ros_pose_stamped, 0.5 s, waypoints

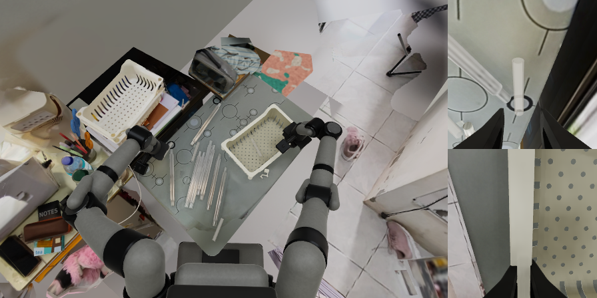R 532 -268 56, -6 17 -98, 74 67 7, 9. L 482 256 74, 21 -5 -98, 44 90 5, 29. Camera 47 6 1154, 39 -1 -92, 2 -100 2
right_pose: {position: {x: 0.5319, y: -0.2683, z: 0.0556}, orientation: {x: -0.403, y: -0.911, z: -0.065, w: 0.063}}
right_gripper: {position: 0.0090}
left_pose: {position: {x: 0.4817, y: 0.2564, z: 0.0735}, orientation: {x: 0.229, y: 0.967, z: 0.000, w: 0.108}}
left_gripper: {position: 0.0293}

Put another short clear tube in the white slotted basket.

right_pose: {position: {x: 0.5319, y: -0.2682, z: 0.0556}, orientation: {x: -0.403, y: -0.911, z: -0.066, w: 0.063}}
right_gripper: {position: 0.0050}
left_pose: {position: {x: 0.4880, y: 0.2516, z: 0.0152}, orientation: {x: 0.228, y: 0.968, z: 0.001, w: 0.104}}
left_gripper: {position: 0.0256}
